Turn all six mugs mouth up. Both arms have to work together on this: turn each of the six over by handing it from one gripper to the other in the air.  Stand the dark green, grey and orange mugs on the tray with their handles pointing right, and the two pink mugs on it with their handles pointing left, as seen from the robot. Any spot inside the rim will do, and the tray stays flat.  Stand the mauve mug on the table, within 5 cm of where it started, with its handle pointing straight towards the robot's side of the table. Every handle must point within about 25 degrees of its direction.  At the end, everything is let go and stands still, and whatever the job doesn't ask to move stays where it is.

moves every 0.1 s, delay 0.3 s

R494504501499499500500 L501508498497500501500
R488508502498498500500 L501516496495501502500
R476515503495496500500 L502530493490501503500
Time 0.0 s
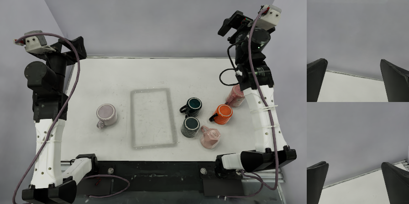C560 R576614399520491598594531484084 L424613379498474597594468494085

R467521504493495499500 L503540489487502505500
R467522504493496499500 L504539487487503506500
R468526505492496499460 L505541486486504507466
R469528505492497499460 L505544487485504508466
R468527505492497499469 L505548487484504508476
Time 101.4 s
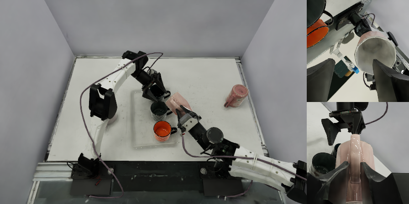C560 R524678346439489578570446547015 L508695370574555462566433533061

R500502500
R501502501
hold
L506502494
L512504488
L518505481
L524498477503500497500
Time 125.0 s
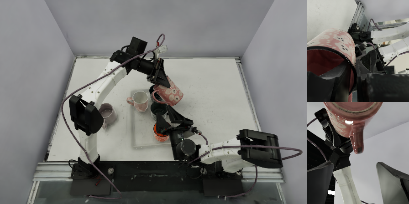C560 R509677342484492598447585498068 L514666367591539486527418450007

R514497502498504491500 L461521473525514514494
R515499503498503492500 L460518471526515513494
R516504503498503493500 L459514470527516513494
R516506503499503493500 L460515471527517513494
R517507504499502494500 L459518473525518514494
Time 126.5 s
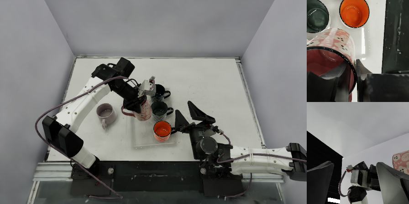C560 R529668341490495599449586499068 L483686345563577486499483401007

R508521503499502491500 L493537506512516511494
R505520503499501491500 L493533507509513511494
R504519503499501491500 L493535506506511512494
R503518502499501491500 L492536503504510513494
R502518502499501492500 L490532502503509512494
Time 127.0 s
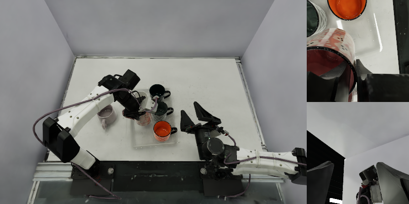C560 R535668341491495599448586500068 L483697342554583485478496403007

R501518502499501491500 L489526502504507511494
R500518502499501491500 L488522501504507510494
R501517502499501492500 L488521501503506510494
R500517503499501492500 L487521500502506511494
R500517503499501492500 L486522500502506511494
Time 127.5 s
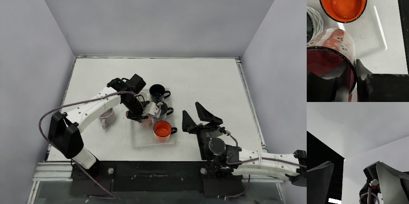C560 R537669341491495599449586500068 L485705342548586481470496405007

R500517503499502492500 L486522499502506511494
R499517502499501492500 L485519498502505511494
R499517502499501492500 L485516499502504510494
R499516502499501492500 L485514499502504510494
R498516502499501493500 L484513499502503509494
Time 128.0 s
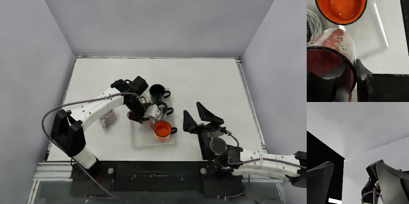C560 R537669341491495599449586500068 L486709342546587479467495406007

R498514502499501494500 L484513499502503509494
R499508501500501496500 L483513499502503509494
R499504501 L485511499502503509494
L488507500501502507494
R501498500 L491504499500501505494
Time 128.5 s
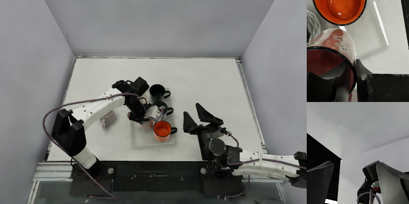C560 R538672341491496600453588500068 L485711342544587479466495406007

R501496500 L494501498500501503494
R501497500 L496500498
R501498500 L498499498
hold
hold
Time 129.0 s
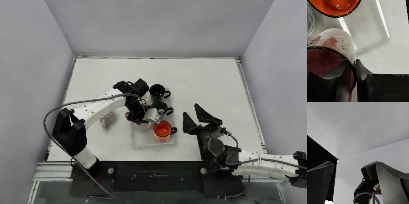C560 R537673341491496600455590500068 L482713342538590480464495407007

hold
hold
L500505500
L498511501499499499494
L499516501
L502517504
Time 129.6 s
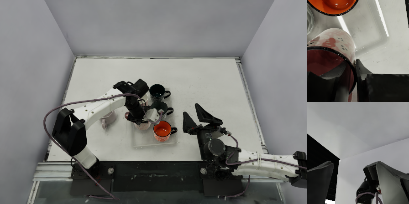C560 R537673341492495600454589500068 L482713342537591479463494407007

L505514506501500496494
L507511508502500495494
L507508508502500495494
L506505507501500496494
L506503506501499496494
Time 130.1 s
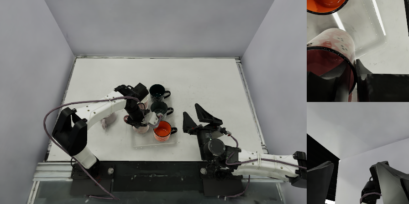C560 R537673341492496600454589500068 L480719340535591477463491407007

L505502506500499496494
L505502505500499497494
L505502505500499497494
L505501505500499497494
L504501504499499497494
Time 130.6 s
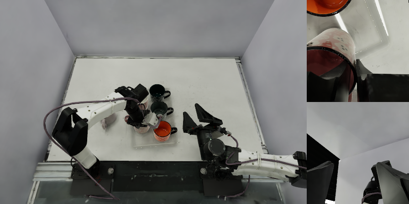C560 R537673341492496600454589500068 L481720341536591478463493408007

L503501502499499498524
L503500500499500498524
L503500499499501499521
L500500498
L498501497
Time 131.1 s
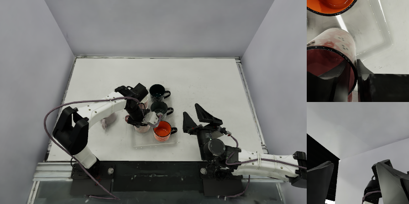C560 R537673341492496600454589500068 L481721342538590479464494407018

L498501498
L498501498
L498493498
L498486498
L495470501501498501500
L491460503502497500500
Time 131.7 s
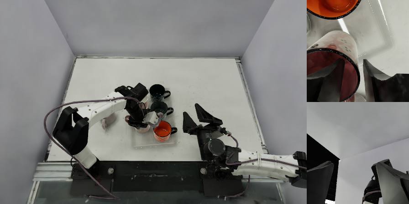C560 R537673341492496600454589500068 L482721342539589479463494407029

L477456508505492499500
L465456512508487498500
L457462515511484498500
L457467518512484499500
L464478516510486500500
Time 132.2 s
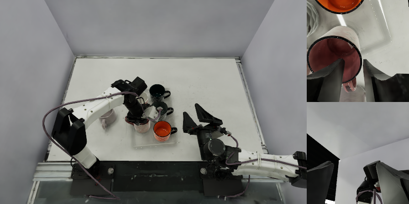C560 R537673341492496600454589500068 L480711345541589482467497406029

L463484518509486501500
L462485520510485501500
L464485519510486502500
L462483519511486502500
L462483520512486501500
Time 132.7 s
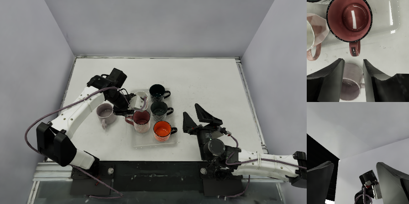C560 R537673341492496600454589500068 L467700352548588500486508401029

L465484520511487501500
L463482522513486501500
L464480524514486501500
L466480524514486501500
L464478525515486501500
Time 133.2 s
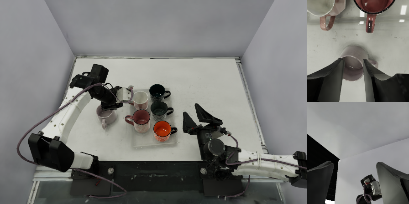C560 R537673341492496600454589500068 L454694358549586517504517402029

L465476526515486501500
L466475525515486501500
L469475524515487500500
L474476521514489500500
L477478519513491500500
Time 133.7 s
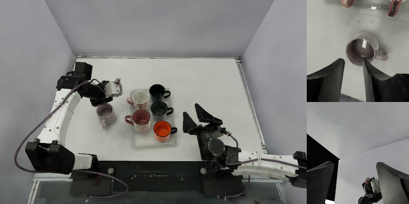C560 R537673341492496600454589500068 L441690364545583533522526406029

L482479517512492500500
L486480515511494500500
L489481513510495500500
L490481512509495500500
L491481512509495500500
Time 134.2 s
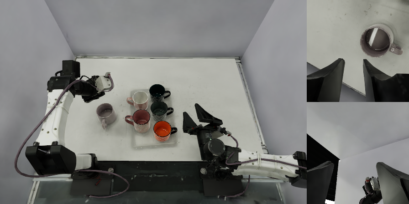C560 R537673341492496600454589500068 L432686369540580545533533412029

L491482512509495500500
L490483511509495500500
L490484511508495499500
L493485509508496499500
L496485508507497499500
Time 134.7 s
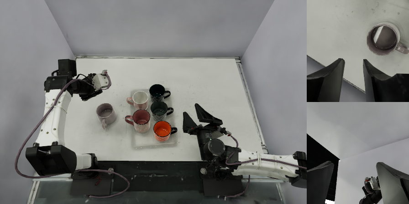C560 R537673341492496600454589500068 L429684371539578550536537414029

L498486508507498500500
L498487507506498500500
L498487507506498500500
L498487507506498500500
L498489506506498500500
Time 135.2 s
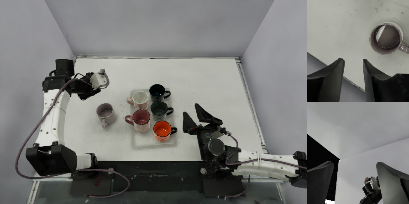C560 R537673341492496600454589500068 L428684372538577551538538416029

L498492504504498500500
L499495502
hold
hold
hold
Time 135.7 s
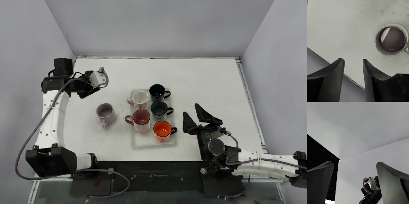C560 R537673341492496600454589500068 L427680374538574556539542418029

hold
hold
hold
hold
hold
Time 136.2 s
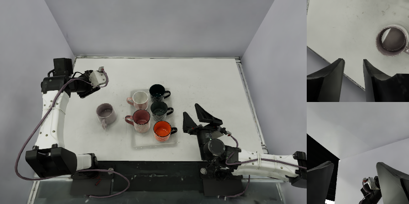C560 R537673341492496600454589500068 L427680374537574556540542419029

hold
hold
hold
hold
hold
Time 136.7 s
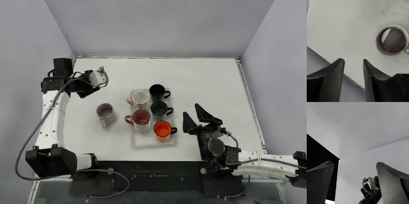C560 R537673341492496600454589500068 L427680374537574556540542419029

hold
hold
hold
hold
hold
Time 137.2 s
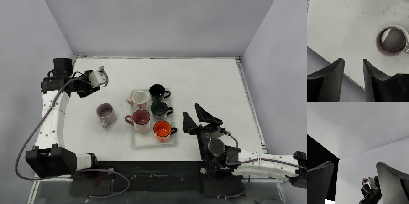C560 R537673341492496600454589500068 L427680374537574557540542419029

done
